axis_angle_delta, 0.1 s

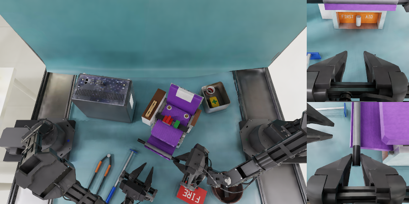R -96 -76 112, 34 68 -65, 89 -45 -1, 11. L -114 39 53, 84 -46 -30, -48 -88 1, 27. Camera -189 14 860, 42 1 -91, 1 -100 0

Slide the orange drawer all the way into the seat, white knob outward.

right position: -0.3 0.2 -0.3; rotation: -0.56 0.06 -0.83 0.3; gripper: 0.6
left position: 0.1 0.1 0.3; rotation: 0.44 -0.08 0.89 0.3; gripper: 2.9
